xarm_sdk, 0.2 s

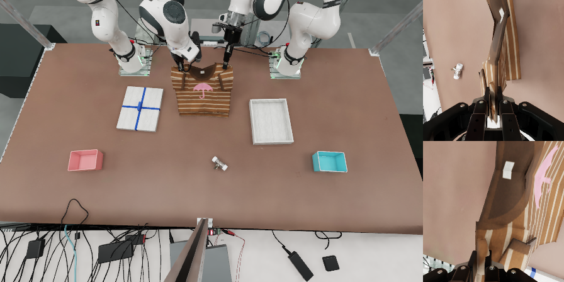R 222 -139 283, -25 -11 -96, 95 17 -27, 14. L 227 88 288, 54 -19 -82, -81 16 -57, 13. Camera 872 33 1034, -31 -1 -95, -2 100 0
right.set_servo_cartesian([222.1, -138.6, 282.7, -164.5, 3.7, 101.0])
right.set_gripper_position(131)
left.set_servo_cartesian([227.1, 88.0, 288.4, -145.4, -3.7, -103.8])
left.set_gripper_position(122)

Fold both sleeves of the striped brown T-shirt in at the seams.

right.set_servo_cartesian([200.1, -138.6, 264.7, -163.9, 2.5, 100.0])
right.set_gripper_position(4)
left.set_servo_cartesian([204.6, 99.0, 263.1, -142.9, -3.5, -103.6])
left.set_gripper_position(0)
